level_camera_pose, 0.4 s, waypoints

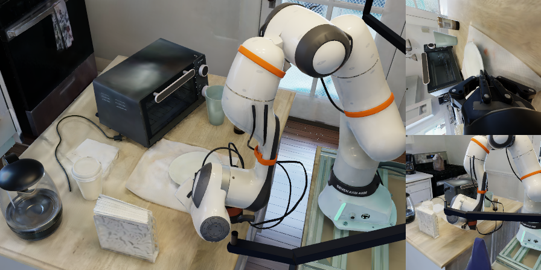R -8 1008 901, -11 51 85, 7 86 -51, 5. Camera 1038, 0 66 75, 100 -1 0
R498752475489551585507586449005

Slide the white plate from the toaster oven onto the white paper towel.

R498752475489552585507586449029
